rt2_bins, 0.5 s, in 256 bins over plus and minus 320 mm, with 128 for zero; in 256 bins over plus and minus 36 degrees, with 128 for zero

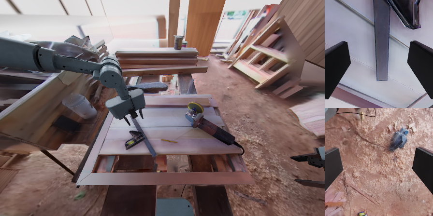R 421 -577 139, 8 0 -100, 85 -52 7, 88. L 659 156 166, 1 -1 -100, -56 83 -1, 71. Base. Camera 376 1 602, 64 0 -77, 0 -100 0

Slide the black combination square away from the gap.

0 128 128 128 128 128 128 1 129 129 118 128 130 129 113 128 128 128
